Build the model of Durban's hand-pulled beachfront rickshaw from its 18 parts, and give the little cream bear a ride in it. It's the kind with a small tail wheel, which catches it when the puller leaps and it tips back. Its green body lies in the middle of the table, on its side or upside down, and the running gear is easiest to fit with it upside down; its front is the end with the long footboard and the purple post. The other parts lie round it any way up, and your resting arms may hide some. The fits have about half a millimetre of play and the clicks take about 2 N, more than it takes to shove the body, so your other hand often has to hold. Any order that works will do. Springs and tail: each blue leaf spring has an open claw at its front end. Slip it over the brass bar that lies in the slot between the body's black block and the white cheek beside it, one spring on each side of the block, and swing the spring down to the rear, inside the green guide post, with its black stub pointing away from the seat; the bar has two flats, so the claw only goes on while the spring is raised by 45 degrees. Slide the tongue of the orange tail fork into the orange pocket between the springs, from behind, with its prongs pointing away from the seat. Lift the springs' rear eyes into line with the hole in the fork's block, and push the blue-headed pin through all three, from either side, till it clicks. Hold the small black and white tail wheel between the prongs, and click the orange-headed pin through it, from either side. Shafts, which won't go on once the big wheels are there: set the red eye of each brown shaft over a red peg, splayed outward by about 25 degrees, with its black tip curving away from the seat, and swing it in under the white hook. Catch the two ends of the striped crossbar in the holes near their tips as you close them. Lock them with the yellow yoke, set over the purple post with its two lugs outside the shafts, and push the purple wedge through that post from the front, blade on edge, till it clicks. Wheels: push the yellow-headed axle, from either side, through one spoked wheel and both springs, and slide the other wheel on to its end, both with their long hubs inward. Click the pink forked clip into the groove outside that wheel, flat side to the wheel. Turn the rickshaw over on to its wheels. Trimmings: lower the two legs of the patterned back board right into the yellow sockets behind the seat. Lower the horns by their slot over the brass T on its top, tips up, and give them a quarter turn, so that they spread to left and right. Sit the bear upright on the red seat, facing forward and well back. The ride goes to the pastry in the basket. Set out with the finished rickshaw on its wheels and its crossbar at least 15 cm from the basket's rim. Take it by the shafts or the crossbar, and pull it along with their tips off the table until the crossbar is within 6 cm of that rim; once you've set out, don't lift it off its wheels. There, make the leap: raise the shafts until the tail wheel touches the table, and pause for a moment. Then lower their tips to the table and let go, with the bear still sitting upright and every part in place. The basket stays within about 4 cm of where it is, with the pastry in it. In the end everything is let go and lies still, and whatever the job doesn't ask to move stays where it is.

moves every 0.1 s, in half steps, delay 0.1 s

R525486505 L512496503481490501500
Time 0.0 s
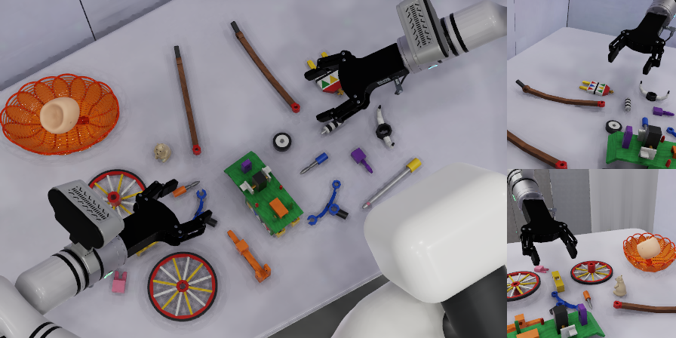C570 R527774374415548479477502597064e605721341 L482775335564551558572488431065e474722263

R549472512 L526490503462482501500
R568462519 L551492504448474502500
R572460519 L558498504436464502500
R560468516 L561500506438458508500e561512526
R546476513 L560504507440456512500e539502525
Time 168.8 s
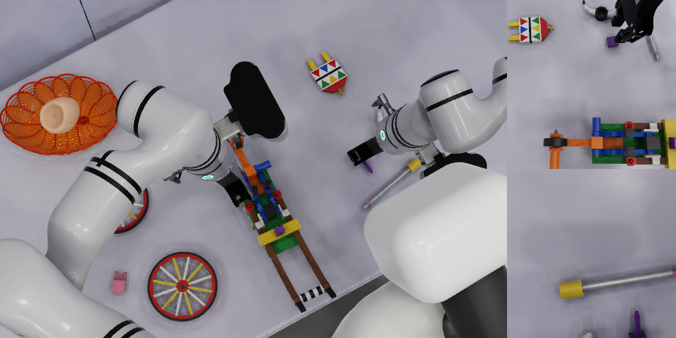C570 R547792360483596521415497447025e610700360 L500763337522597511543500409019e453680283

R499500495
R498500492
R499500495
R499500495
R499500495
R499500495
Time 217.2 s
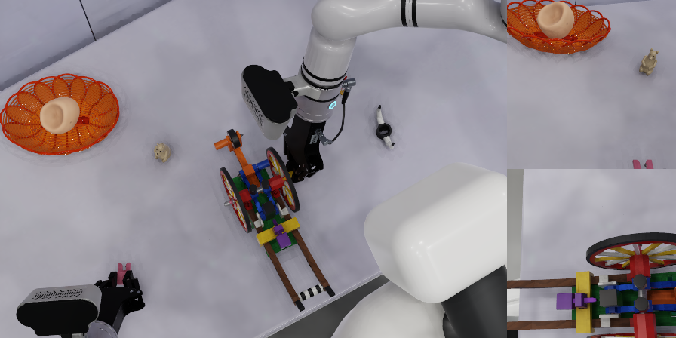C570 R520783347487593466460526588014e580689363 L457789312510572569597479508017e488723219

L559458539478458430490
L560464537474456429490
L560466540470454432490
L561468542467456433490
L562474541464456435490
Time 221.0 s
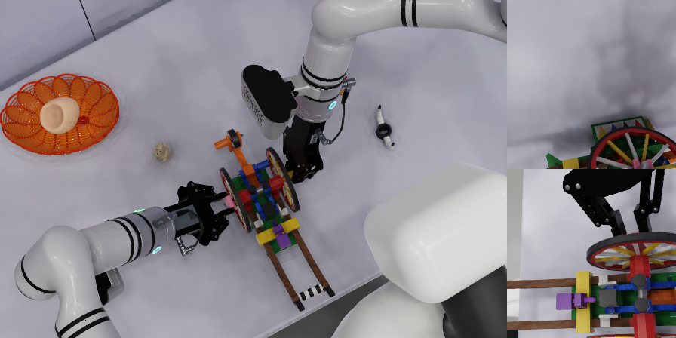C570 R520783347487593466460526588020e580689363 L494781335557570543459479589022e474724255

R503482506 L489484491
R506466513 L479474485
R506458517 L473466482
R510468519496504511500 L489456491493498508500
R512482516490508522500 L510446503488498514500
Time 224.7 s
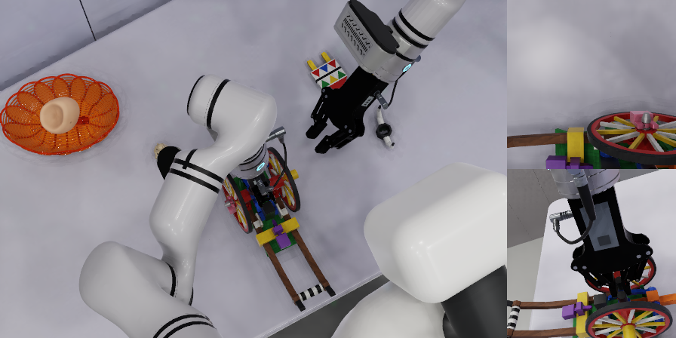C570 R527772355446571454460526588023e612697362 L505780341511599505458500591010e476707290

hold
hold
hold
R500496496483518490500 L500492500
R500492493467536481500 L500484500
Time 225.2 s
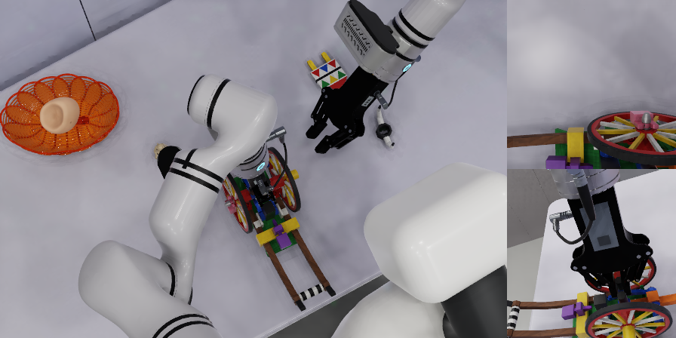C570 R527772355446570454462529588023e612697362 L506780341512599505458500591010e475706290

R500488488453554470500 L500470500
R499486486442566464500 L499460502
R499484486439566462500 L484456491503508495491
R499486486437564461500 L468456479508516491491
R499484486435564460540e511508493 L452446463513530485491
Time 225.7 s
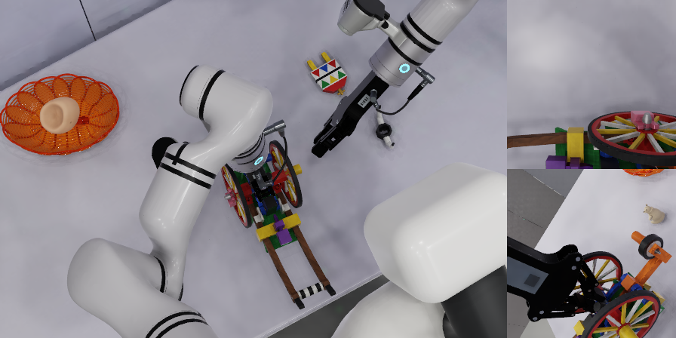C570 R527769351442565451523571567023e615697361 L505771340515599507463499593010e472704288

R499484486435564460540e515510490 L447432456519542479491
R499486481435560460528 L449432457524544475491
R499484481434558459509 L456438461527544474491
R499484486432558458500 L471448470530544476491
R497484485432558458500 L481454477535542476491
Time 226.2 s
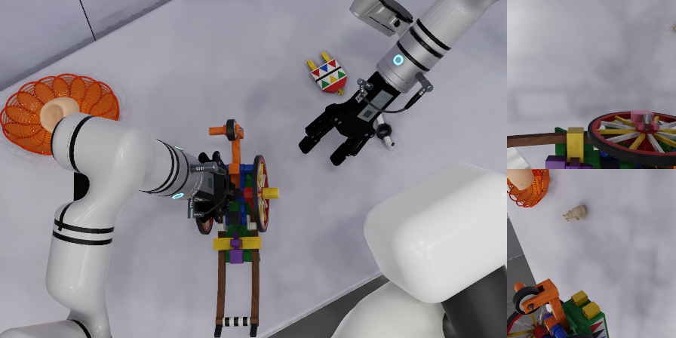C570 R528766348437559449569572499062e618697360 L496757331536592515499485599010e457702273

R497484485430556457500 L496462484539542476491
R499484486430554457500e512510491 L503468488538540478491
R500486488439546462500e510512490 L517478494541538477491
R500490484446538469500 L527484502544536479491
R496488486458528476500 L541494510547532479491
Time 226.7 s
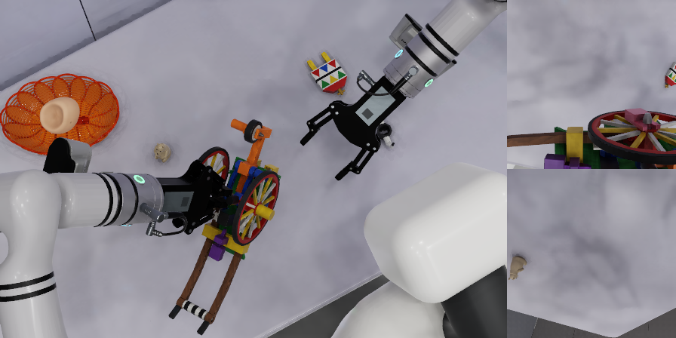C570 R528762345433552447568514428062e621697359 L496747328562574526534445576010e455706259

R498490492471520483500 L550500517549532480491
R497494498486510492500 L553508519543526481491
R497496498 L554510522537520484491
L545510519526512487491
L538510515518508489491
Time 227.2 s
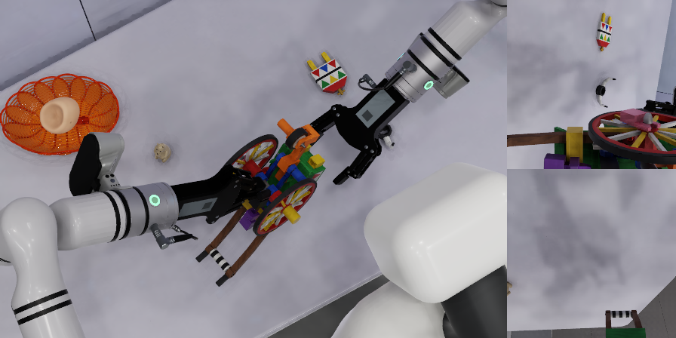C570 R528761343432550446559494419062e621697359 L507749332578554533540417539010e462715256

L523506509508504493491
L511500504
hold
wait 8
R492506493502500501500
R484512488502500504500
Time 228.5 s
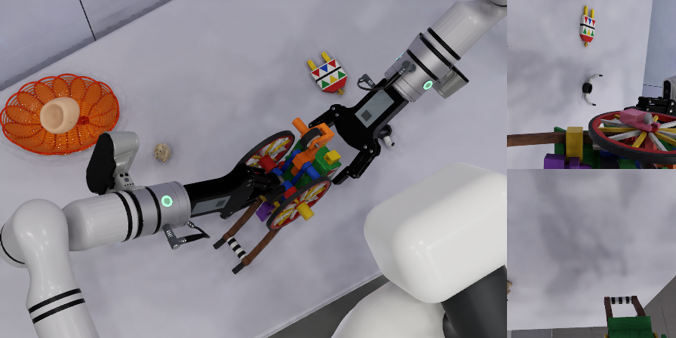C570 R527761343431549446559494419062e621697359 L511750333581549533538414534010e465717257

R482516483
R484516484
R483516486
R481516485
R490510490
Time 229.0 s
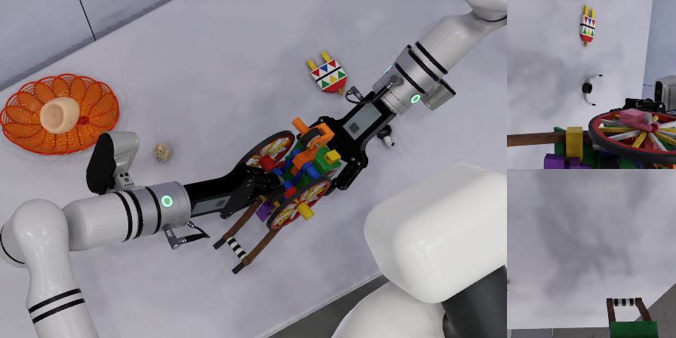C570 R523764340431549447559496419062e620700358 L511750333581549533538414534010e465717257

R496504495
hold
hold
hold
hold
R499502497500500500460
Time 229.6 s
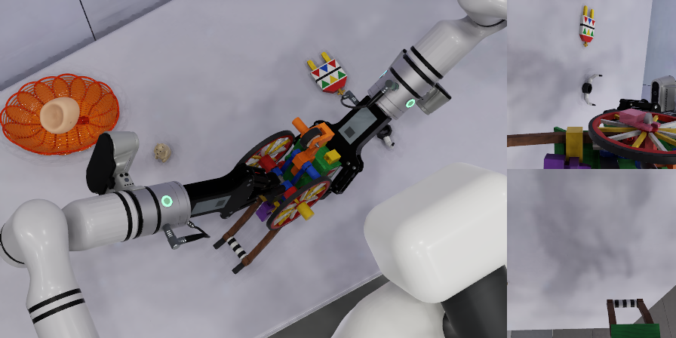C570 R522765339431549447559495419062e619701358 L511750333581549533538414534010e465717257

R499502497500500500460
R500502500500500500460
R500500500500500500460
R501500498500500500460
hold
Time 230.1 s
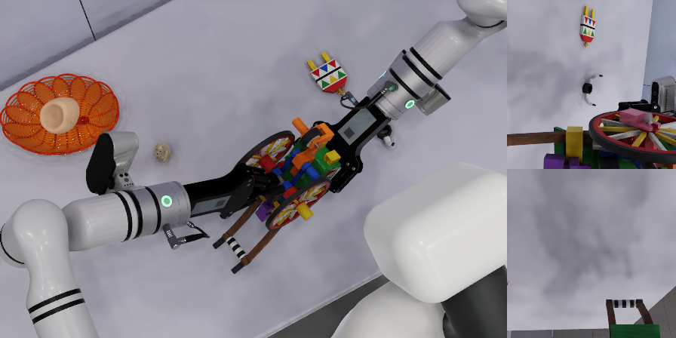C570 R522765339431549447559496419054e619701358 L511750333581549533538414534010e465717257

hold
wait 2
L500500500500500500514
L498500499500500500510
L487494495500500500507
L475492490
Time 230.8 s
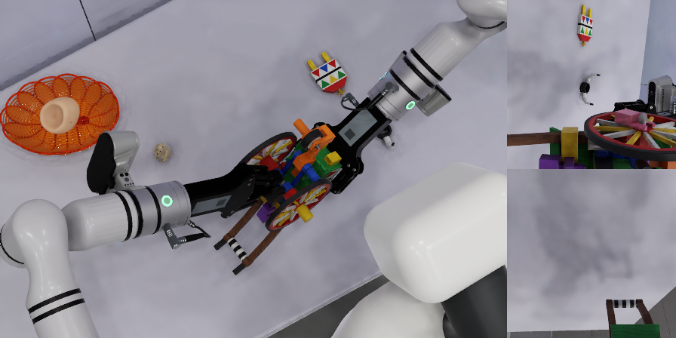C570 R522765338431549447559496419054e619701358 L511749333581548534537414533019e464717257

L461482484
L453476477
R514488512490512490490 L468488484
R528478523477524480490 L489502491
R537472533467538469490 L499506495
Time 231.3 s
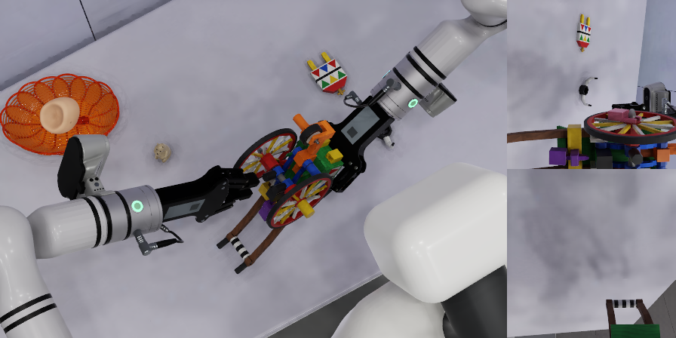C570 R523764339431549447556491418054e620700358 L503745331581548534537413533019e461714256

R538474534459548463490 L499506495
R538474531458550464490 L499506495
R535480532458552464490 L498504496
R530482529457552466490
R526484527456552468490e538464490
